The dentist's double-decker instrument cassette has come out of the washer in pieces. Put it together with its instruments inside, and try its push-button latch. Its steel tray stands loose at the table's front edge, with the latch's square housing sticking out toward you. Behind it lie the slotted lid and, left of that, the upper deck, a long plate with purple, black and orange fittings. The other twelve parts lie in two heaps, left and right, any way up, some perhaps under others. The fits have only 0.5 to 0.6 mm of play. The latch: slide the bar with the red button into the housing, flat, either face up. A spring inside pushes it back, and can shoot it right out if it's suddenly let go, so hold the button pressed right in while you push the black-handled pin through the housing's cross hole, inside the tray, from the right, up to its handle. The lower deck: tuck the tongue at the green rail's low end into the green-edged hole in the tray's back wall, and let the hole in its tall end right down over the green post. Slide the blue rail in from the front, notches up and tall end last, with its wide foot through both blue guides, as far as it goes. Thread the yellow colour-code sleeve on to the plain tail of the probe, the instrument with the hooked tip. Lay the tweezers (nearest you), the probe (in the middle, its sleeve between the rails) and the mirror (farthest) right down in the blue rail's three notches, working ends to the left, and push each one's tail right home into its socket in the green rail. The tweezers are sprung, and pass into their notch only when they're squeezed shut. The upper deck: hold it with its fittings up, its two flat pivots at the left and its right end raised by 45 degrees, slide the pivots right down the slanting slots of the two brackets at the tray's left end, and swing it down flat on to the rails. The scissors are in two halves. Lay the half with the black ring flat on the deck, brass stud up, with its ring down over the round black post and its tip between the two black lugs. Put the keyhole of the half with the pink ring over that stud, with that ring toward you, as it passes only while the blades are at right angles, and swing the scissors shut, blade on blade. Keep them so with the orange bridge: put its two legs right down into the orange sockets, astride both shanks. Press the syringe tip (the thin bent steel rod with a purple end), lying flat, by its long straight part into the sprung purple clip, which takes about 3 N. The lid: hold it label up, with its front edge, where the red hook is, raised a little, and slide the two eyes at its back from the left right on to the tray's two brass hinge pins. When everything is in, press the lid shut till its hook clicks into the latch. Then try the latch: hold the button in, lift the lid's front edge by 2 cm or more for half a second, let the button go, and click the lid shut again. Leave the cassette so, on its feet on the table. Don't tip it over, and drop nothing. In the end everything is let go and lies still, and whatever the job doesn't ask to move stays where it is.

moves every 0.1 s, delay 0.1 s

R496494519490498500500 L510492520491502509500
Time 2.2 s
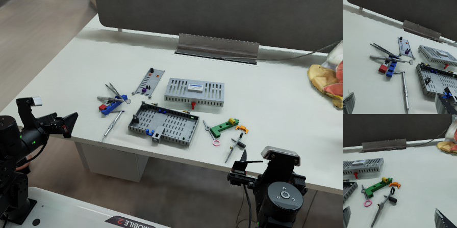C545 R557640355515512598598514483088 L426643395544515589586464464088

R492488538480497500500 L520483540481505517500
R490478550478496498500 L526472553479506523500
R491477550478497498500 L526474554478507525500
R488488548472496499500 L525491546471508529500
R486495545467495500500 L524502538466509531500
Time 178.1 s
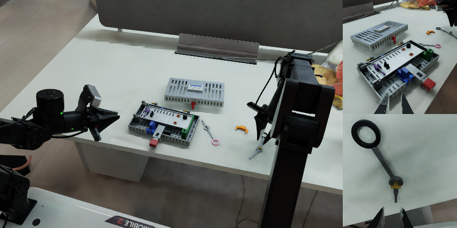C545 R569664386475594477568500427017 L463646398585526546548500412013

hold
hold
hold
R498508498
R497515496
R497517497
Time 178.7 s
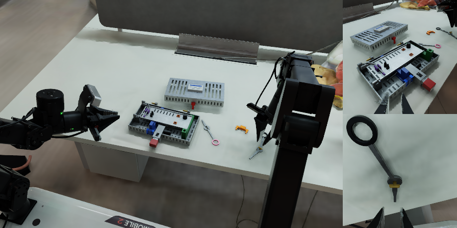C545 R568665385475594476568500427017 L463646398585526546548501412013

R498512500
R498509501
R498509500
R498509500
R498508500
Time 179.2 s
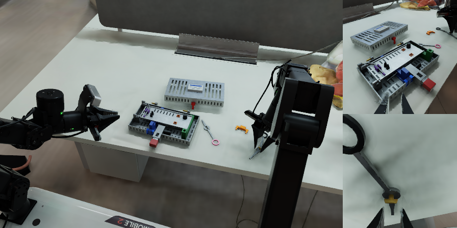C545 R567670383475594476568500427017 L463646398585526546548501412013

R498506501
R498506500
R498507500
R498505500
R499503501
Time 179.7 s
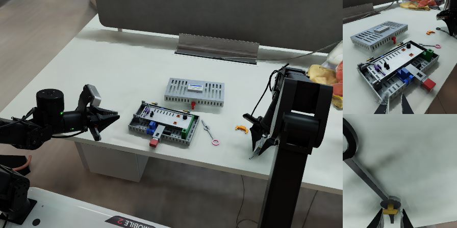C545 R566673383475594476568500427017 L463646398585526546548501412013

R499502501
R499502501
R499502501
R499502501500499500483
R500502501500499500483
R501502500499500500494
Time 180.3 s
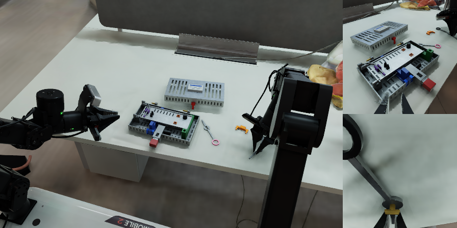C545 R566673383475594477568501427007 L463646398585526546548501412013

R502501499499500500494
R501501499499500500494
hold
hold
hold
hold
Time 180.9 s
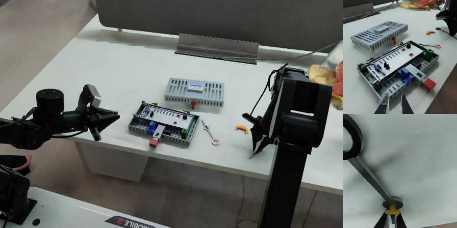C545 R566673383475594477568500427007 L463646398585526546548501412013

R500495500
R501489500
R500475499
R500464499
R499472498
R499484498
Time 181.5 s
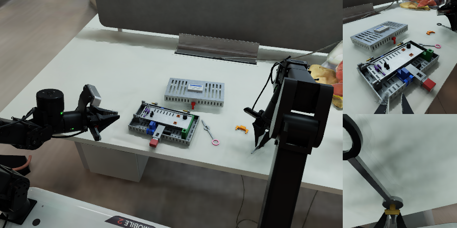C545 R566666384475594476568499427007 L463646398585526546548501412013

R499494499
R500495500
R500496500
R499496500
R499496500
R499497500
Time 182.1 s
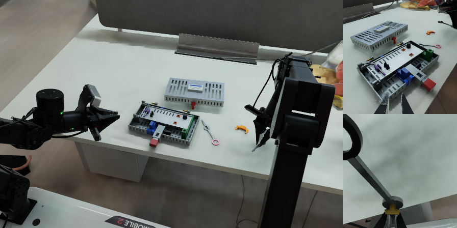C545 R566664383475594476568499427007 L463646398585526546548501412013

R500498500
hold
hold
R477497510501506498494
R455495520502512495494
R439493527503521494494
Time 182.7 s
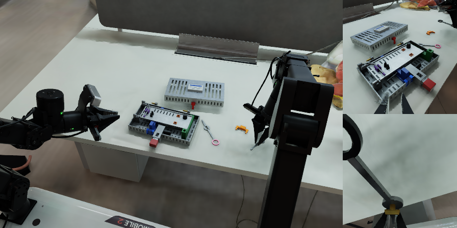C545 R562663385476594477565498424006 L463646398585526546548501412013

R438494528504528494494
R443494527504532495494
R444494528504533496494
R442494529504533499494
R442493530504533501494
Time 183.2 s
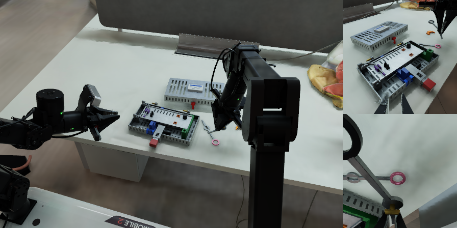C545 R533659396478597492531499405006 L463646398585526546548501412013

R442494530503533504494
R442497529501532506494
R441499528500532508494
R441498528499531510494
R446502526499523508494
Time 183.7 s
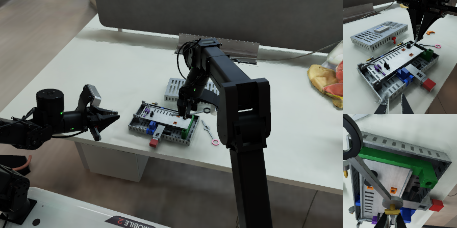C545 R506656408472596507484503401006 L463646398585526546548501412013

R452507523499515505494
R473515513499507502494
R492520505499504500494
R502514505
R502506506
